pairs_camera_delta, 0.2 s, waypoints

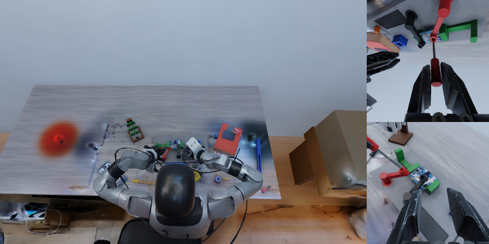R 18 120 1012, -58 -28 77, 69 -66 28, 32. L -99 131 982, 42 -16 89, -88 -31 36, 12. Camera 1049, -2 -50 -87

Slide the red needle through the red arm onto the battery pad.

R: position x=+0 y=+0 z=+0 grip=+1 | L: position x=+1 y=+2 z=+1 rotation rx=-0.1 ry=+0.0 rz=+0.3 grip=-12
